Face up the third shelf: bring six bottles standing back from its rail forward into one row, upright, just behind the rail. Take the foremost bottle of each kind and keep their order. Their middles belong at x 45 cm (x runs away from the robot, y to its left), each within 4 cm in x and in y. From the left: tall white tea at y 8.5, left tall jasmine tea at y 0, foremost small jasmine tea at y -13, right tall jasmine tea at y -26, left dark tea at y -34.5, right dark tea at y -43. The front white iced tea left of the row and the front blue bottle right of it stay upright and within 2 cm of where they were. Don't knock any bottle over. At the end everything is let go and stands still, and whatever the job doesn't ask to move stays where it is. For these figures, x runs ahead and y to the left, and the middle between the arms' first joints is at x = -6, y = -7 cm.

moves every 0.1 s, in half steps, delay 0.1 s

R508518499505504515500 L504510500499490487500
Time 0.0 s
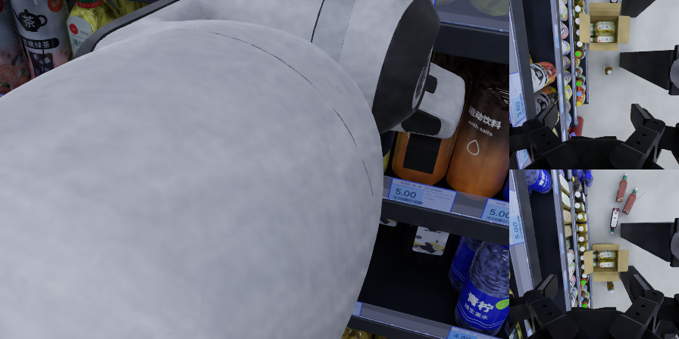C544 R524627361501600501466501406085e486543248 L410629396500600500469500405085e375543283

R515536495510508531500 L510520502496478476500
R523554496514510544500 L514530502492468464500
R526568495517510552500 L512540501490464458500
R526574499520510553493 L512546501486462456493
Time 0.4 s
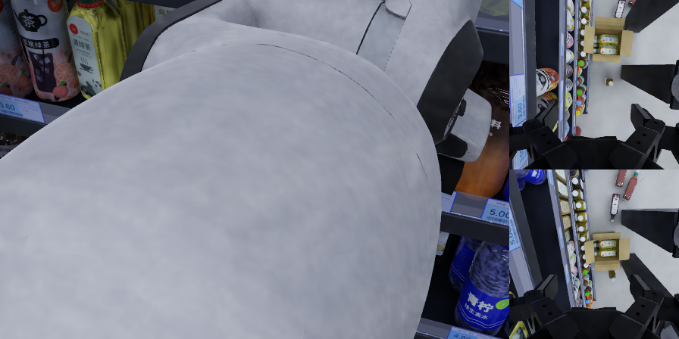C544 R527631360484599507461500408085e489543249 L412630396514599498480501402085e374543283

R523574503520510554493 L514546502486462456493
R522572505523510551491 L515546504485462456491
R522570510525508550500 L517546503482464455500
R521568512528510547493 L517546503482466455493
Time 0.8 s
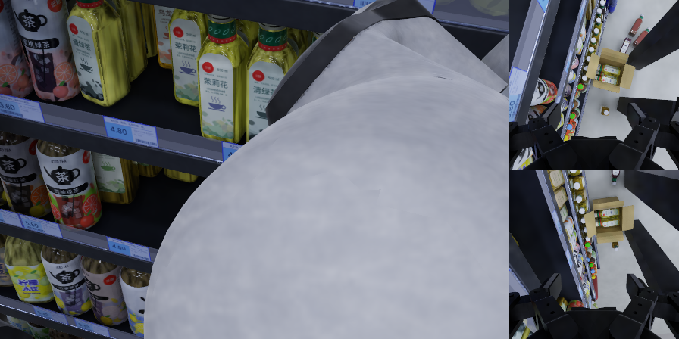C544 R531640360460589520455500410074e496540253 L414635397537593496499496400073e372542286

R522566514530510546500 L518546505482470455500
R522564514532512542493 L520546506480470456494
R523564516533514540500 L522546505480472456500
R525560517535518534494 L522546505478472457494
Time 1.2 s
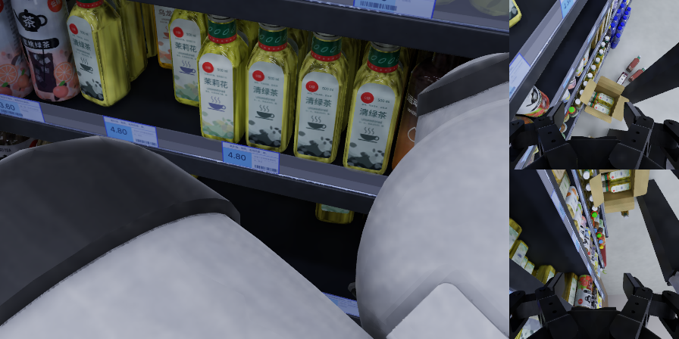C544 R534647361442572537449503414067e504539261 L416640397558581496513485402067e370541290

R525558517536520532500 L523546507478472457500
R527554516538524526494 L521544508479470459494
R526552514539524524500 L519544509477470460500
R526548514540526519494 L519546509475470461493
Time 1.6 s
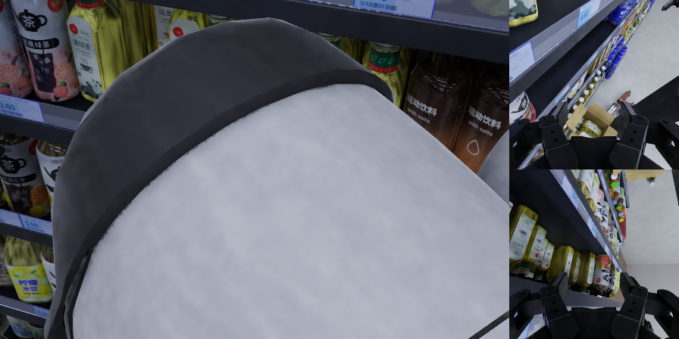C544 R538654364438552559436511424060e511537272 L419644399575566499524471407060e368539298

R526548514540528515500 L519546509475472461500
R525548517539528509500 L519546509473474460500
R525550517540530506500 L521546508473474460500
R524552520538530502500 L520546511471476460500
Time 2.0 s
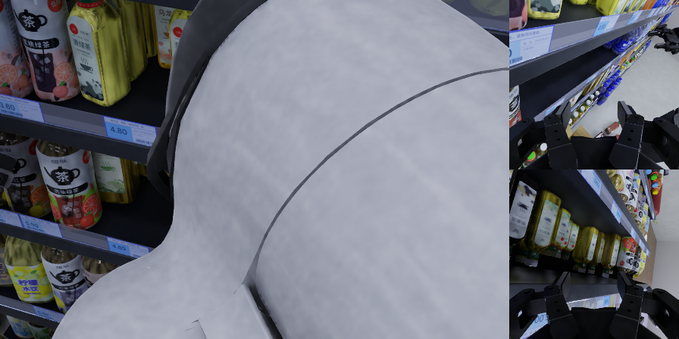C544 R542656367446531578423520439056e515538290 L421649400587549505530454417055e369538309

R524554518538532502500 L518546511469478461500
R525554517537536503500 L517546514468480459500
R526550519536538506500 L515546519467482460500
R524544520536540506500 L515550524467482462500
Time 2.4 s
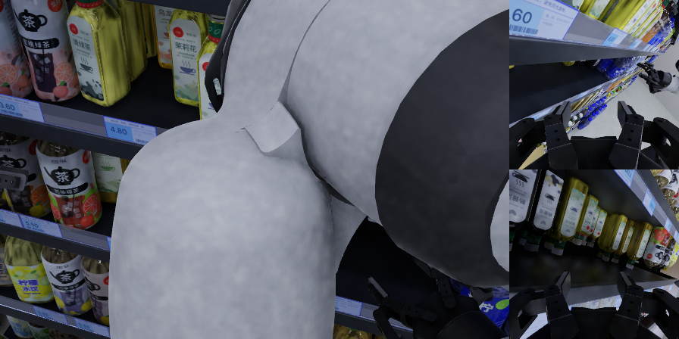C544 R545660372460512591413528459056e519545313 L425652401595529510528435429055e375537325

R525538522536540506500 L514554526466484463500
R526530523536542508500 L514556526466486463500
R527526525535542510500 L512556525464486464500
R525520526535544510500 L511556524464486464500e575578664
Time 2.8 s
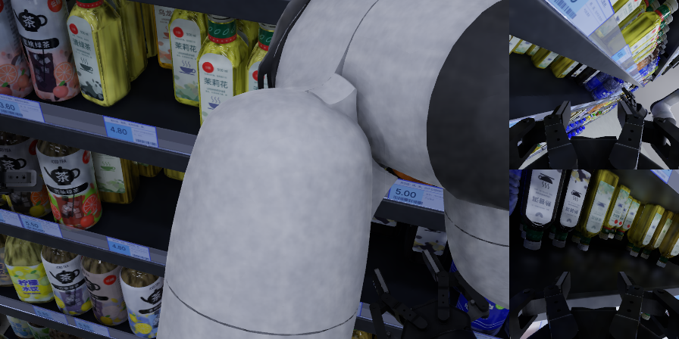C544 R549663376480493598406529483056e526555326 L428656404598511516519419444055e385541345

R524516524534544511500 L511554524461486463500
R523512522533546514500 L511550524458484462500
R523508521529548515500 L512544525458484460500
R521504521522546519500 L512540525460484461500
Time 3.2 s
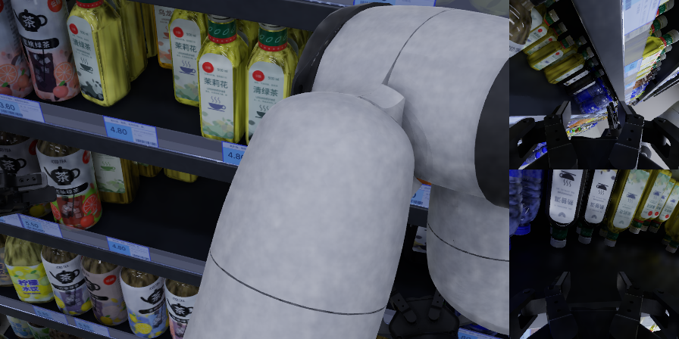C544 R553665382503477597403523508056e532564333 L430661406597497524507409460055e393550363

R519500518516540521500 L510534522465486466500
R517494514510534522500 L509530520469488470500
R515490504508524518500 L503522516477492478500
R514488502504518518500e517476459 L502516514480492480500
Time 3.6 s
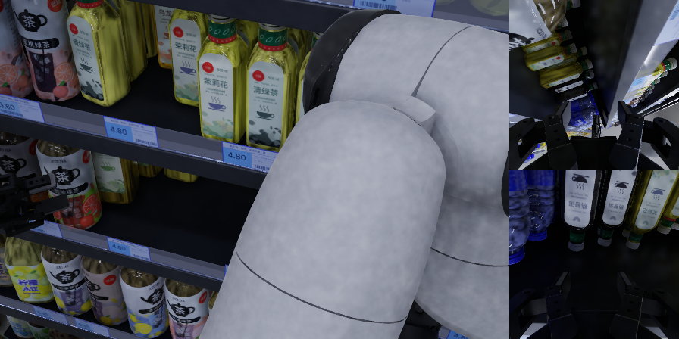C544 R555666386522472593405514526056e535566333 L432665408594488531497403474055e395558372

R515486500498516521500e515462447 L502512514483492481500
R519486502495516522500 L502510514482492480500
R520482504493516523500 L504512514481490478500
R513480505493514523500 L504514514482490480500
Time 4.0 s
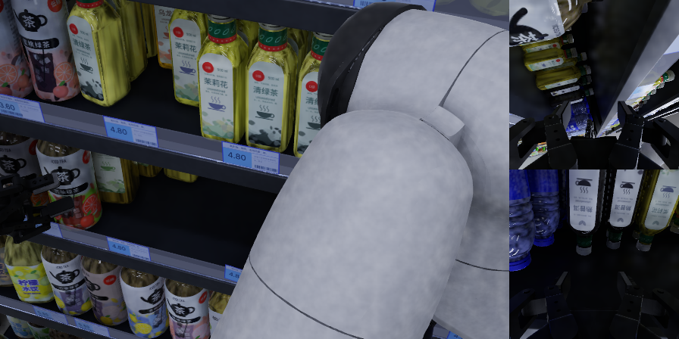C544 R557666388530475592406507533056e536563329 L433666409592484536490402481055e396561376

R505484502495508518500e493456451 L500512511486494484500
R501486497497506512500e499470459 L499510507491496489500
R504492489499504507500 L496506506494498492500
R505496487498504505500 L495504509495498494500
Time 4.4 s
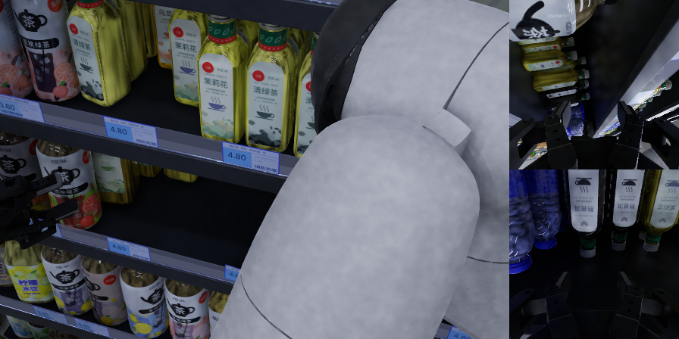C544 R558664389534478591407502536056e535559325 L433667410591482538487402485055e396564378

R500500489 L497502508497498493500
R495500494 L497502508497498493500
R496496495 L498504505498498495500
R498496496 L499506503
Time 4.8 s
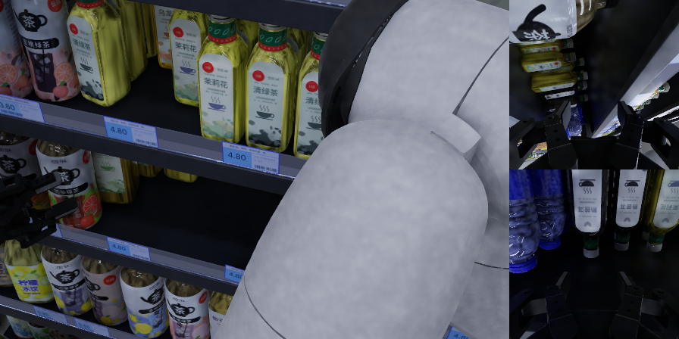C544 R558664388535479591407501536056e536558323 L433667411590480539485402486055e396564379

R501496497 L500504500
hold
hold
hold
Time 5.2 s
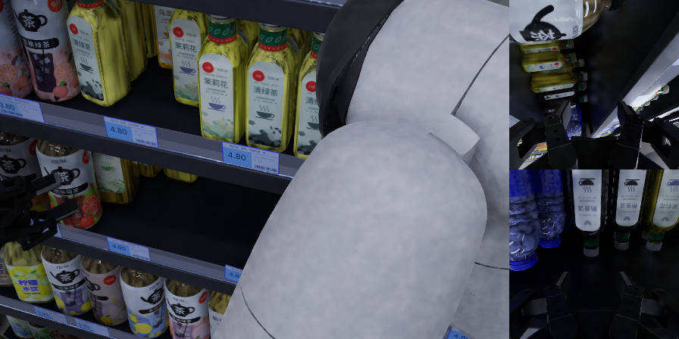C544 R558663388536479591407501537056e535557322 L433668411590480540484402487055e396566380

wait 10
R506500517505504498500 L505502506491494489500
R511498534509508496500 L509506511478488477500
R521494561515510493500e538538516 L513510514473484469500
R527494582520512491500e552554518 L513516509469482466500
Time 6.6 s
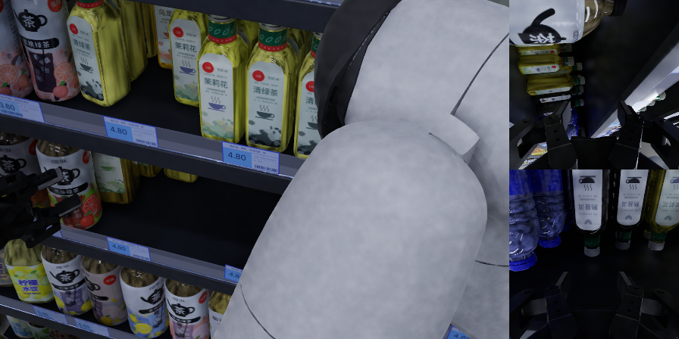C544 R559662391537477590408500538056e536558323 L434667413586476545477403492055e395567381

R528498575517512490500 L508520503473484470500
R535502576517514488500 L504520505472482471500
R536504578515514489500e559564515 L503518507471480469500
R529504568512512488500e560560506 L501514506475482474500
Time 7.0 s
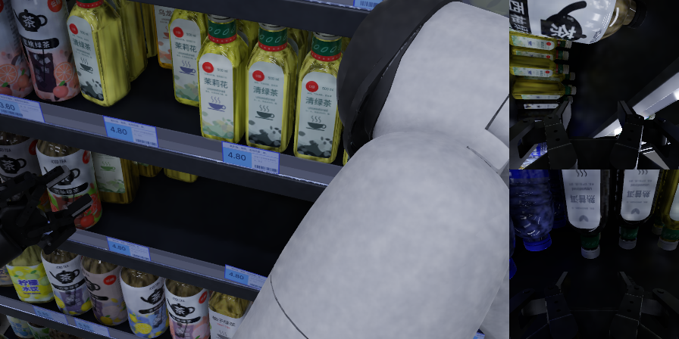C544 R562660403539469587409499541056e541563324 L436668415578470555463407502055e395571383

R529504564508514490500 L503512503475480470500
R530506561503516492500 L504510505472476467500
R523508551500516496500e545538488 L504510505471472460500
R516506545498514496500e543532483 L505510502470470459500e461540526
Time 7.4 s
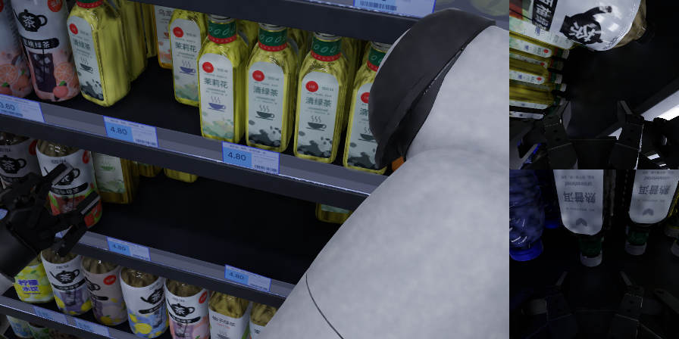C544 R566659411543465583411499546056e546567324 L438668418566466567449415508055e392574386

R511508528497512497500 L502508499472468458500e456546529
R512512512497510497500 L497506499474468457500
R507514506496506495500e545530473 L495502498476466456500
R504512505498506495500e548532470 L497502497477466455500
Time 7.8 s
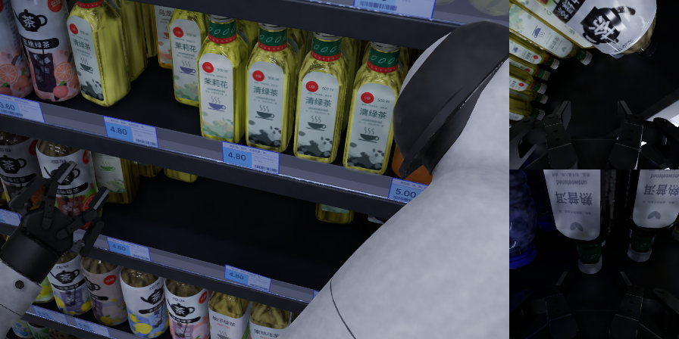C544 R567659414546465582413499548056e550569321 L439667419548463580431428508055e387578389

R502510504498504495500 L498500495477466453500e416576532
R503510503 L498500495477466453500e400590530
R500510504e547536468 L491502495478466451500
R494506507e545534464 L487502495478466451500
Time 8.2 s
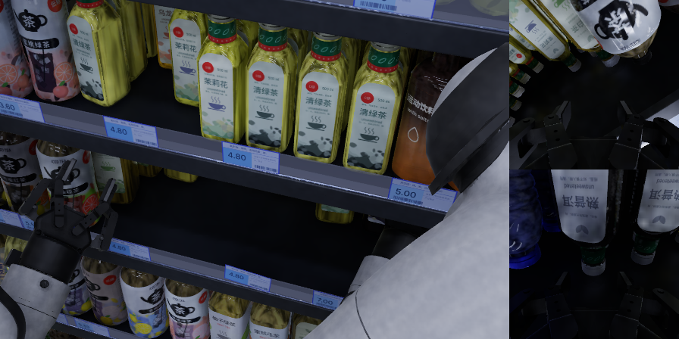C544 R568660414547466582413501550056e555572317 L441664419527463589416446503055e378586391

R498502505 L492504493477468449500e398628518
R504502498 L500506491476472447500e400640512
Re528522470 L499506492477472445500
R495500502e526518471 L498504495477474445500
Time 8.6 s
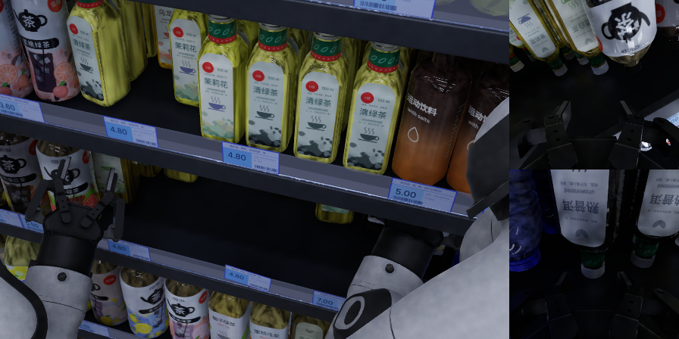C544 R568660415547465581414501551056e560576313 L440662419508467594405468497055e366598393

R495496502 L499502494479476444500e422650492
L504502494481480443500e432646485
L502506495485484456500
Re511510486 L501514497489488472500
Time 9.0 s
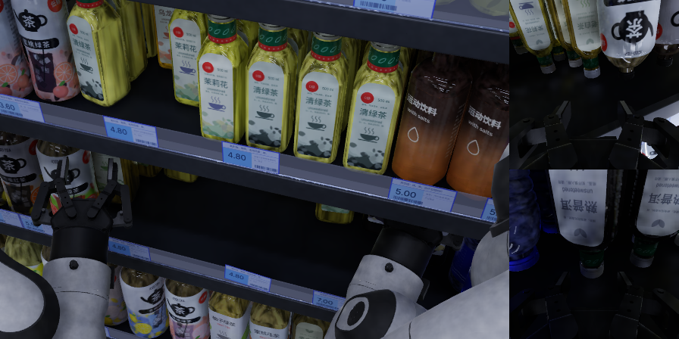C544 R568660415547465581414501550056e562577310 L440660419492475597401491490055e357611392

Re509508487 L503516497493492484500
L505512496496496491500
R503502497 L507508497498498495500
R501504497 L507504497
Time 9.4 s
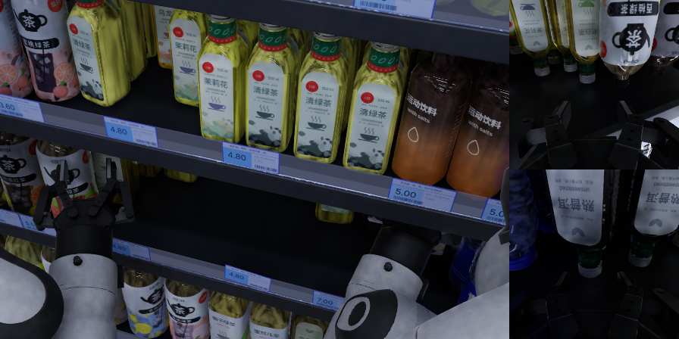C544 R567660415546465581413502550056e563578309 L440661419488478597401496487055e354618391

L505504496
L503504497
hold
hold
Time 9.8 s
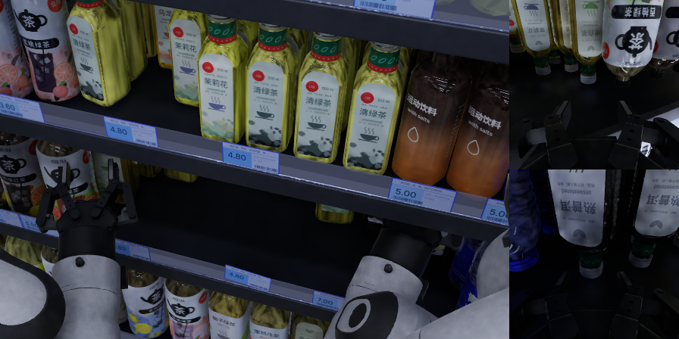C544 R567660415547465581413501550056e563579308 L441662419487479597401499487055e354620391

hold
hold
hold
hold
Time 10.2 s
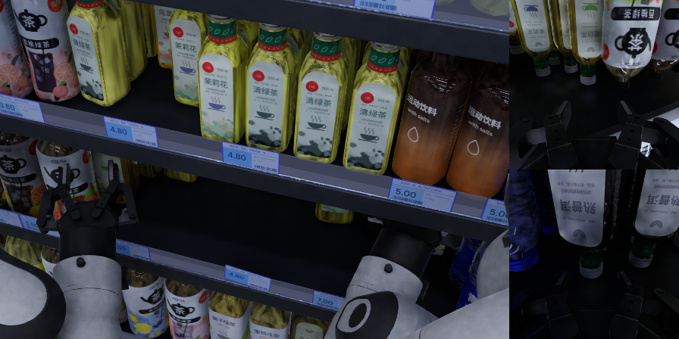C544 R567660415546465581413501550056e563579308 L440662419487479597401498486055e354621391

hold
R508500512498504501500 L505496520503494501500
R516500521496508502500 L507494541503486501500
R522500529495510504500 L514490569503474503500
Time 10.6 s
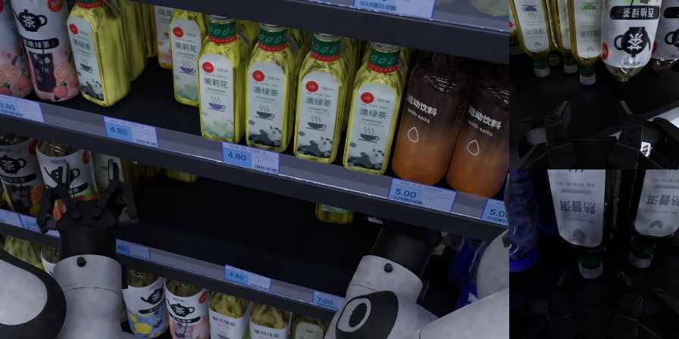C544 R568660416547465581414502550056e564579308 L440661420486478597401497485055e354622391

R528502533494512505500e520526482 L519492586503466503500
R524504529495512504500e526532475 L522500582501466502500
R529506524495512504500 L528504582500466500500e559562513
R530512517496510506500 L530508576500466500500e563560513
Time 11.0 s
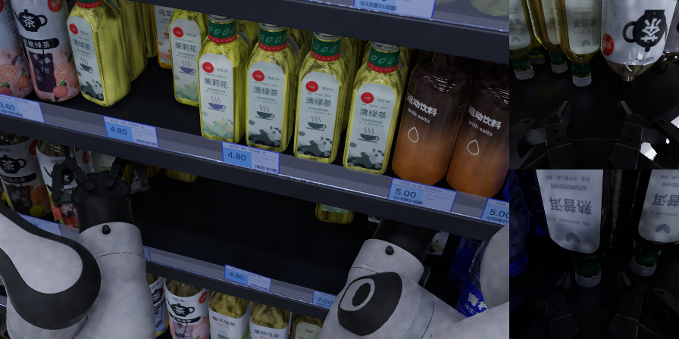C544 R570659421549467581415503553056e565581307 L441658432472474592405497470055e357626392

R523514516498508505500e527542477 L528510566498470501500
R518512516498506505500e526542475 L525512559498472501500
R516508515498506505500 L523510551497476499500
R514508511 L522508543499480498500
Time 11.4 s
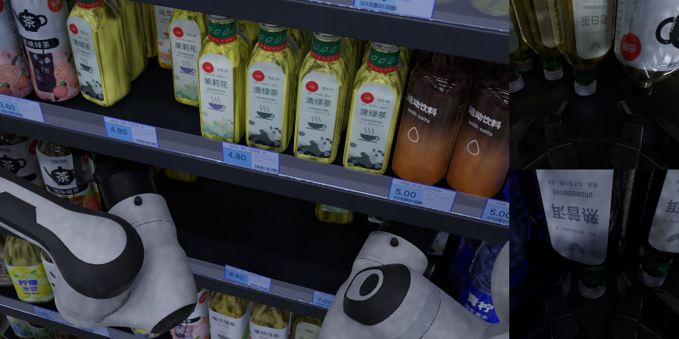C544 R573660423552469580417502555056e568584304 L443658442459473587410496457055e363632393

R509508509e521538477 L520506530499486498500
R506506508e521536477 L518504525499488498500
R503506507 L518504520499490498500
R506506504 L516504517499492498500
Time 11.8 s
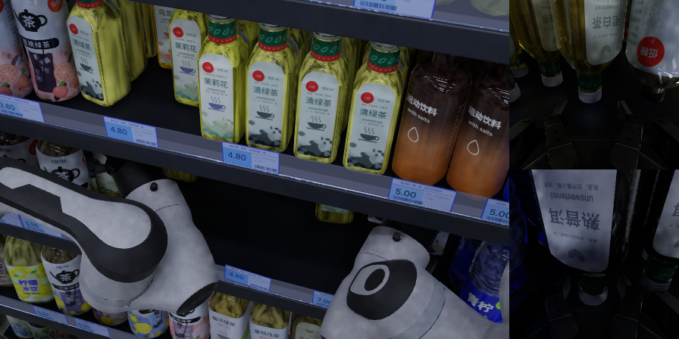C544 R574660424552469579417502556056e570588302 L444658446454472584413496451055e367634394

R504508505 L516502510
R501506506e516532482 L515502504
R498504505e514528483 L516502501
R499504503 L515502500
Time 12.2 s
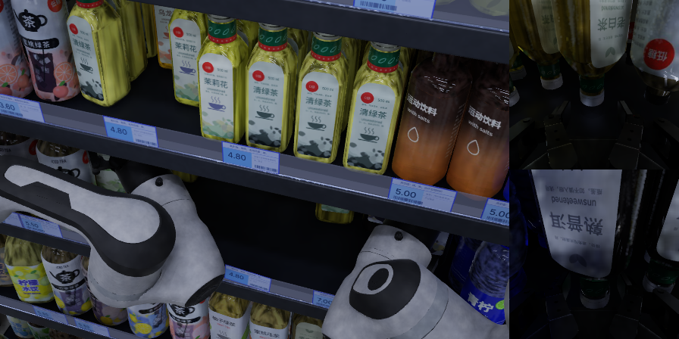C544 R575660425552469579417502556056e571590300 L444658448452472583414496449055e369635394

R501506497 L515500500
R499508498 L513500499
R496504500 L509500500
R496502502
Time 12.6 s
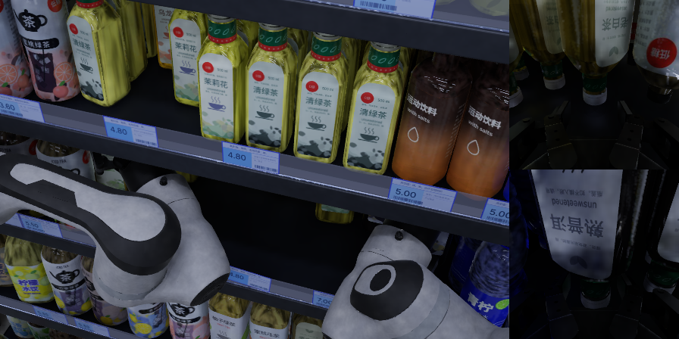C544 R575661425553470579417501556056e572592299 L446658448452473583414495449055e370635394

R499500503500500500460
R501500502500500500460 L496502502
R503500501499500498460
R503500501499500498460e504506494
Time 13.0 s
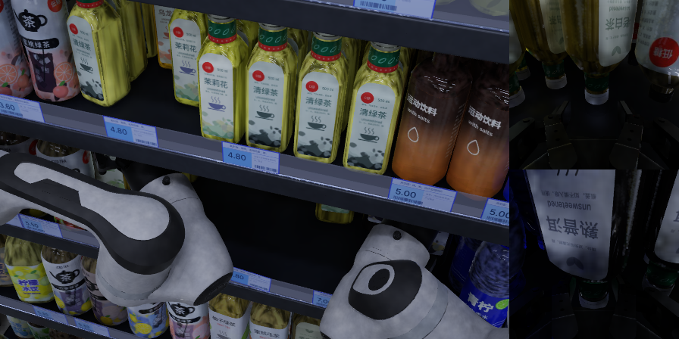C544 R575661425554470579417501556034e572593298 L446658448451473583414496449055e371635395

R500500500500500500466e504506494
R500500500500500500467
R500494500500500500467
R501488502500500500467
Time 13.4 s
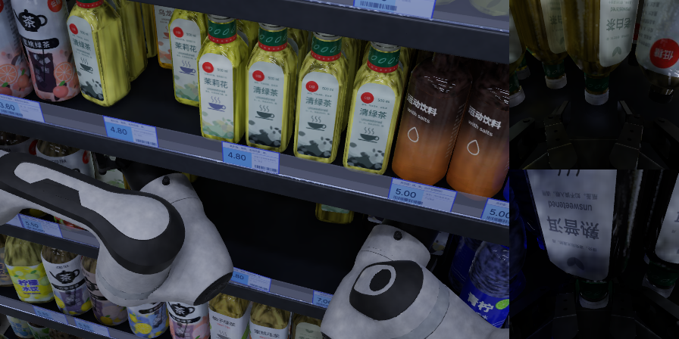C544 R575661425553470579417501556033e573593298 L446658448451473583414497449055e371635395

R501484502
R500484500e503502488
R500484500e503502488
R500484500
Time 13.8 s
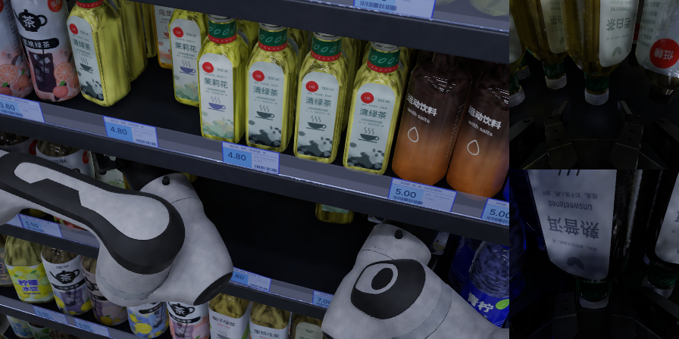C544 R575661426553471580417502556033e573594297 L446658448451473583414497449055e371635395

R499484498
R499484498
R499484498
R499484498
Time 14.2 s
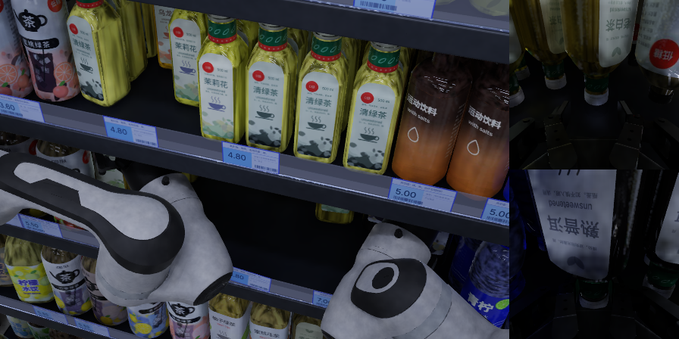C544 R575661425554471579417501556033e573594296 L446659448451473583414496449055e371635395

R499484498
R499484498
R497484499
R496484500
R494484501
R494488501
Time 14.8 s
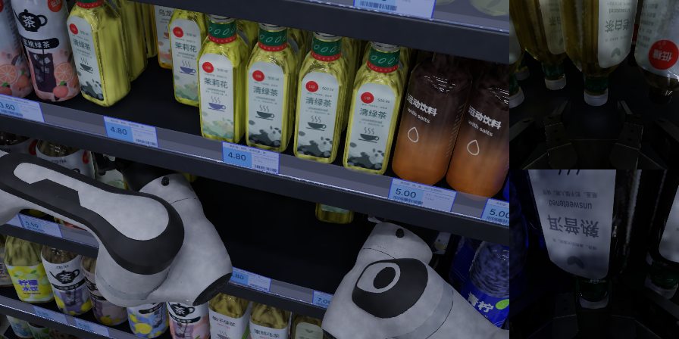C544 R575660425554471579417501556033e573594295 L446659448451473583414496449055e371635395

R497492499
R499496498
R501496497
R501496497
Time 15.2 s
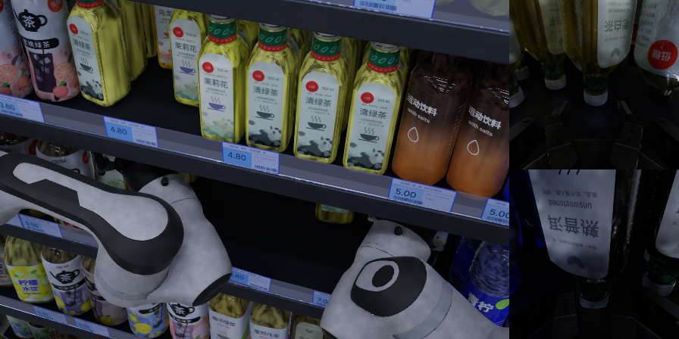C544 R575659426553470579417501556033e573594295 L446659448451474583414496449055e370635394

R495498485501504497490 L492498512501496502500
R490502474501508497490 L485498525502492504500
R479502454499512498490 L477500537504488505500
R472506438499516498490 L473500547504486505500
R466506421498518501490e510520465 L476500548504488505500
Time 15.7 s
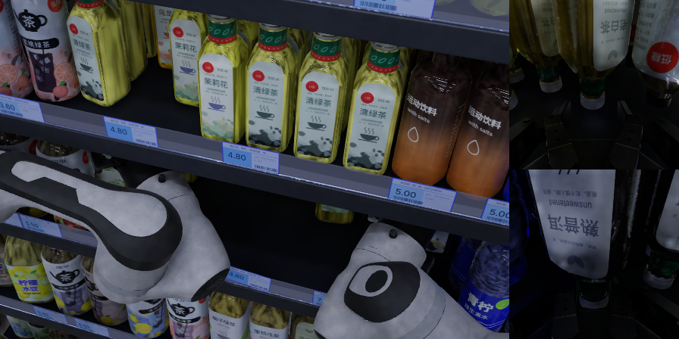C544 R573658421556468576420502560033e574595294 L442659450449472581416496446055e369635394

R465506408498520501490e511522457 L481500546502490504500
R472508425498516501490 L491500537502494504500
R480508423499512503490 L495500533
R487506427499510503490 L497500532
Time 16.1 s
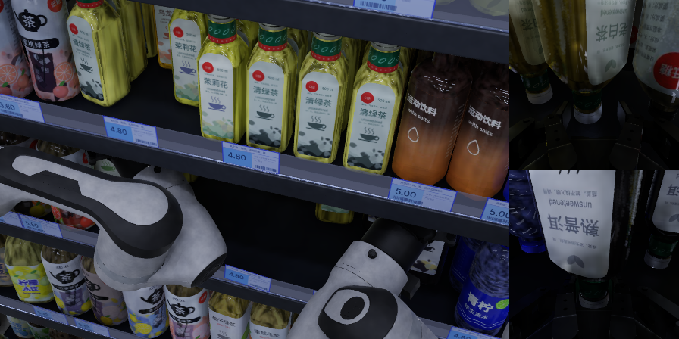C544 R568657410562469572425502566033e574595289 L439659455445470578419496442055e368635394

R492504444498506501490 L502500528
R497504449 L501500526
R496502453499504498490 L502498523
R498500466e500496480 L505498520
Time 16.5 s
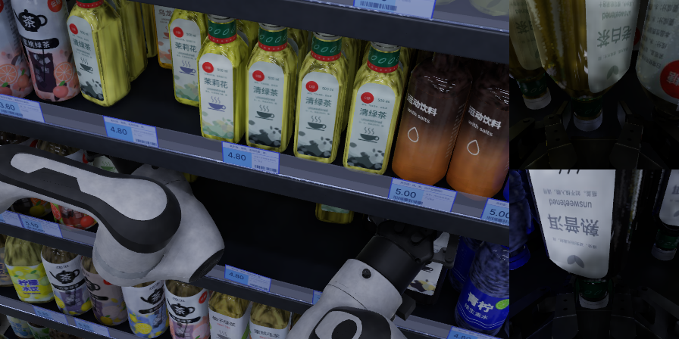C544 R567658401565470570427501568033e575596284 L438659456445470578419496442055e368635394

R497504473 L505498520
R495510480 L505498520
R496518486 L506498519
R496524491497498499490 L506498519
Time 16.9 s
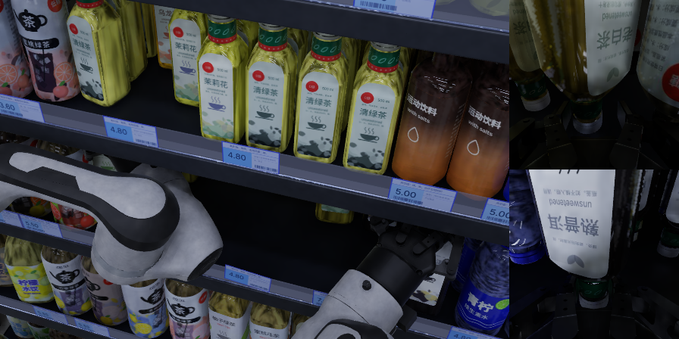C544 R568658398566470569428502569033e575596282 L437659457445470578419496442055e367635394

R496520495 L507498516
R494520501 L507498516
R494526501496498502490 L507498516
R494526501 L507498515
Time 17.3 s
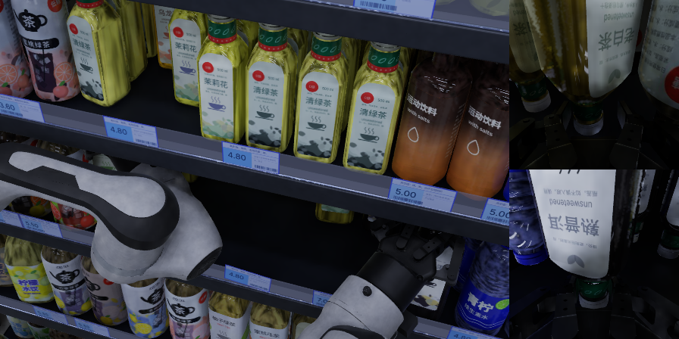C544 R568659397565469569428502569033e575596281 L437659458446470578419495442055e367634394

R495526502 L507496510
R495526502 L505496506500500500460
R495526502 L505498502500500500460
R495526502 L504500500500500500460
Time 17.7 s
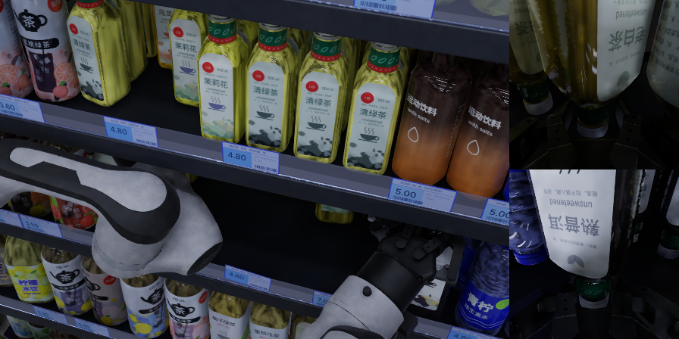C544 R568659397565469569428502569033e575596282 L437659460446470578419495442042e367634394

R495526502 L504500498500500500460
R495526502 L501500497500500500465
R495526502 L501500497500500500466
R497526503495498504490 L501494497500500500466
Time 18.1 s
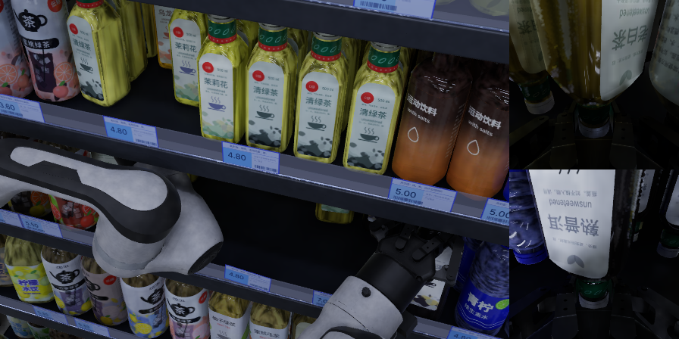C544 R567659397565468569428502569032e575596282 L438659460446470579419495442035e367634394

R499526503495498504490 L501488497
R500526500495500504490 L501484497
R502526499495500504490 L501484497
R501526497495500504490 L501484497
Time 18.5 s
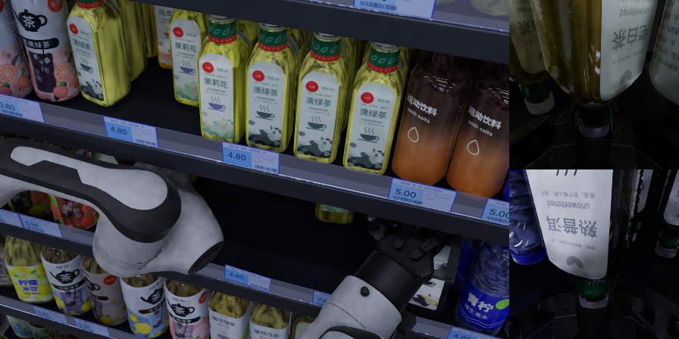C544 R567659397565468569427502569032e575596283 L438659460446471579419495442035e367634394

R501526497495500504490 L501484497
R501526497494500505490 L501484497
R501526497494500505490 L501484497
R501526497494500505490 L501484497
R501526497494500505490 L501484497
R501526497494500505490 L499484498
R501526497494500505490 L499486498
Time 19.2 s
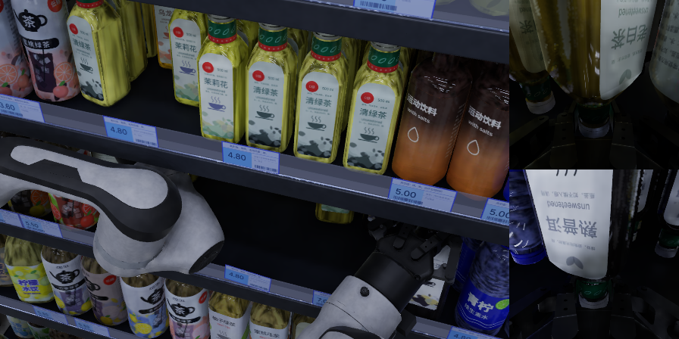C544 R567659398565468569427502569032e575596283 L438659459446471579418495442035e367634394

R501526497494500505490 L497486499
R501526497494500505490 L496488500
R501526497494500505490 L496490500
R501526497494500505490 L496492500
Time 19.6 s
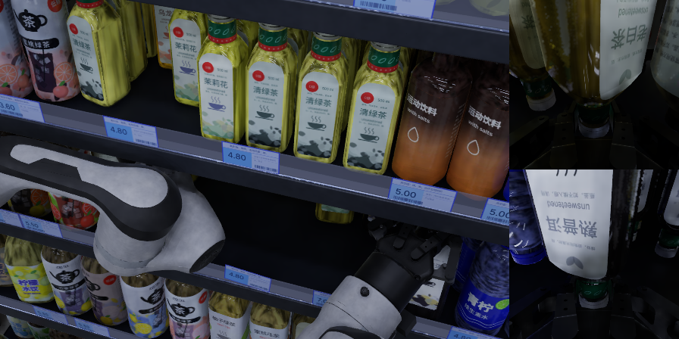C544 R567659397565468569427502569032e575596283 L438658459446471579418496443035e367634394

R501526497494500505490 L496494500
R501526497494500505490 L495496498
R501526497494500505490 L497498497
R501526497494500505490 L497500497
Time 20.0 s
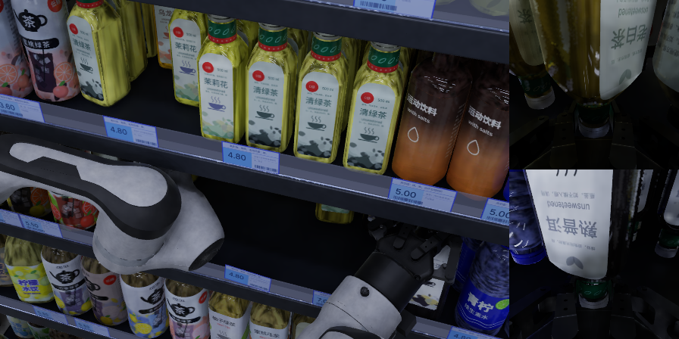C544 R567659397565468569427502569032e575596283 L438657460446471579418495442035e367633394

R502526499494500505490
R501526497494500505490
R501526497494500505490
R501526497494500505490
R502520499495500504524
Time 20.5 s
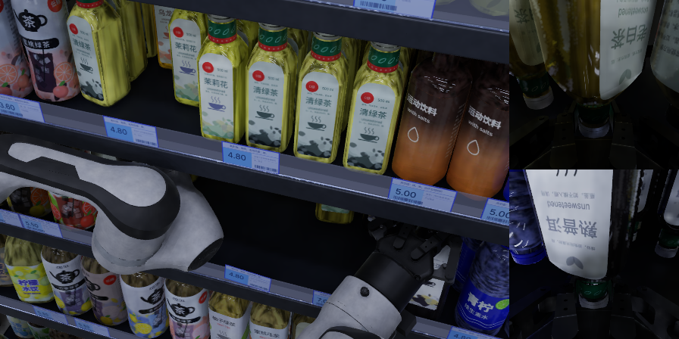C544 R567659397565468569427502569032e575596283 L438657460446471579419495442035e367633394

R502514499497500503524
R502510499497500503524
R501500502499500503517
R493494494501500502508
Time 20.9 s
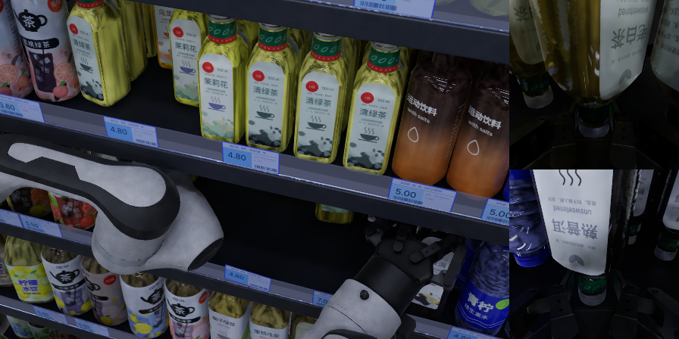C544 R567661397565469570427503569056e575597283 L438656459446470579419495442035e367633394

R484492483 L500504500
R469490466
R457490449
R457490458
